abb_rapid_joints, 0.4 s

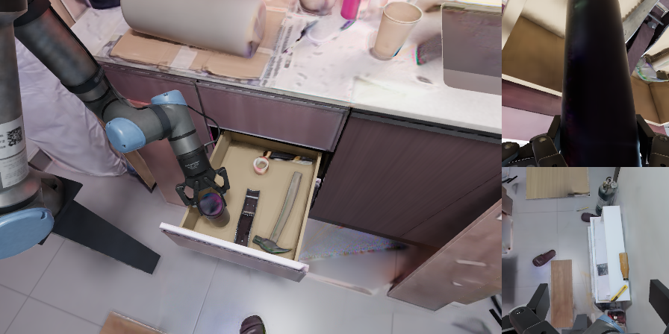R joints -50 -66 -48 -135 72 36, 264 -330 1011, 47 -1 -88, -1 -100 0, 88. L joints -24 -125 -140 -27 51 -55, 396 418 192, 46 -51 -73, 77 63 4, 63. Camera 610 197 898, -19 46 -87, 95 30 -5
T_ROB_R: MoveAbsJ [-50.1,-65.7,-47.6,-134.8,72.4,35.9], vmax, fine, tool0;
T_ROB_R: g_MoveTo 87.6;
T_ROB_L: MoveAbsJ [-24.0,-124.6,-140.0,-26.7,51.2,-55.4], vmax, fine, tool0;
T_ROB_L: g_MoveTo 63.1;

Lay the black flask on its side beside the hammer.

T_ROB_L: MoveAbsJ [-29.9,-121.5,-137.8,-22.5,58.7,-60.5], vmax, fine, tool0;
T_ROB_L: g_MoveTo 22.9;
